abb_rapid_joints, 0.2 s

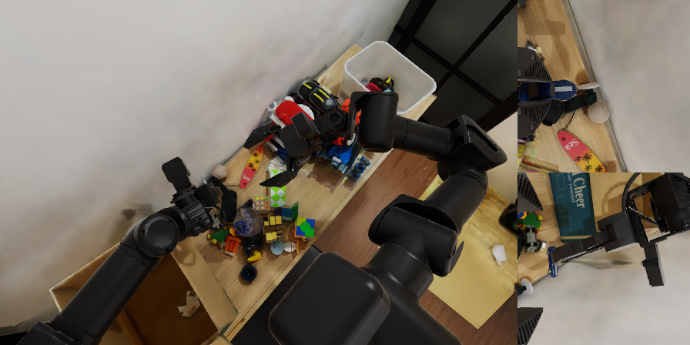R joints 29 -66 -41 -142 -65 40 36, 386 -166 242, 40 79 -46, 90 -43 5, 108. L joints 65 153 67 -107 164 23 53, 440 -52 148, 26 -23 -94, -36 -92 13, 23. Camera 168 32 966, 25 -27 -93, -74 -67 0
T_ROB_R: MoveAbsJ [29.1,-65.9,-41.2,-142.1,-64.9,40.3,36.1], vmax, fine, tool0;
T_ROB_R: g_MoveTo 107.8;
T_ROB_L: MoveAbsJ [64.9,153.4,67.5,-106.8,163.5,23.1,53.0], vmax, fine, tool0;
T_ROB_L: g_MoveTo 23.2;

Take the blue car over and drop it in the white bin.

T_ROB_R: MoveAbsJ [26.4,-71.5,-34.8,-139.9,-65.6,34.8,34.9], vmax, fine, tool0;
T_ROB_L: MoveAbsJ [65.6,148.9,71.3,-109.9,165.2,22.6,50.4], vmax, fine, tool0;
T_ROB_L: g_MoveTo 5.2;
